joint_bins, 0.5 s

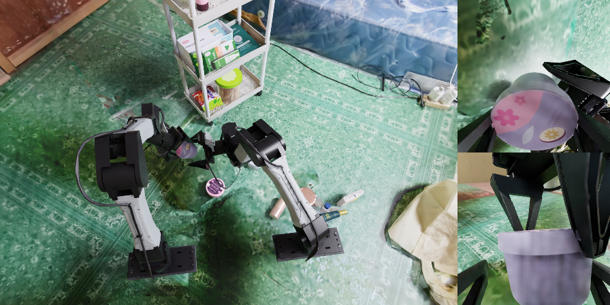R joints 26 155 76 66 -65 -16, 391 130 160, -3 100 -9, 99 4 10, 97. L joints 0 118 74 -38 29 -35, 396 151 193, 13 -48 -87, 51 -72 48, 76. Camera -114 14 1070, 47 -3 -88, -11 -99 -2

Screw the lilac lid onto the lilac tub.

109 118 112 120 109 113 254 129 128 130 124 127 129 92
